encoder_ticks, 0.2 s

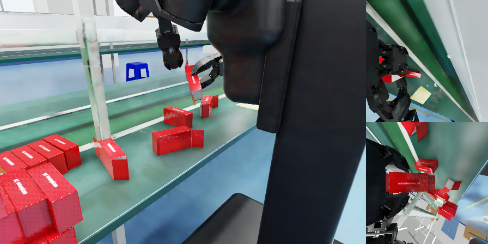R joints 150 -76 -110 -147 69 -1 -10, 275 -122 179, 39 81 -44, -31 57 76, 64. L joints 59 155 66 -121 148 17 34, 364 -115 229, 26 -51 -82, -68 -70 22, 0. Camera -286 584 375, 60 -70 -38, -76 -65 1
3754,1182,792,372,2829,2041,1929,64,2724,3808,2797,677,3737,2243,2435,0

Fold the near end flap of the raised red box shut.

3753,1177,791,369,2829,2042,1936,24,2733,3834,2816,628,3761,2185,2481,0
